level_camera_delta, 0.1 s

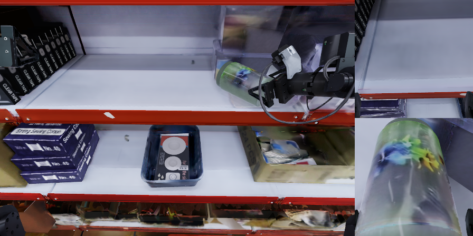R 260 260 475, -49 42 77, 78 -18 60, 98. L -344 126 354, 2 54 84, 100 1 -3, 98. Camera 332, 0 64 77, 100 0 0

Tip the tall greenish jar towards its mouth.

R498524494493503500496
